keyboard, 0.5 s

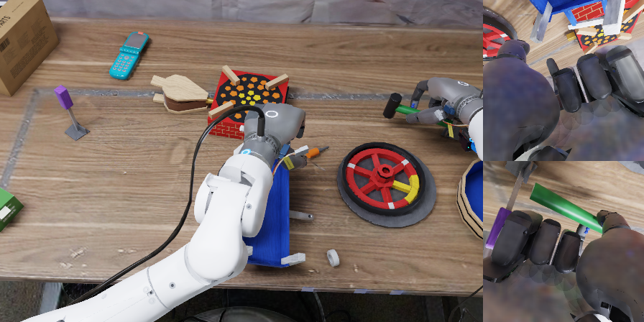R 368 767 649, -28 93 24, -50 7 -86, 16, tips -49 -148 236, -46 -171 235, -21 -141 139, -5 -146 136, 10 -155 126. L 112 697 507, 26 93 26, -8 -25 96, 33, tips -47 142 228, -47 184 227, -19 147 133, 3 148 132, 18 156 121. Camera 848, 1 83 56, 100 -1 0

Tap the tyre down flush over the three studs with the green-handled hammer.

R> r18 s34 k6 q9 l24 x16 L> z2
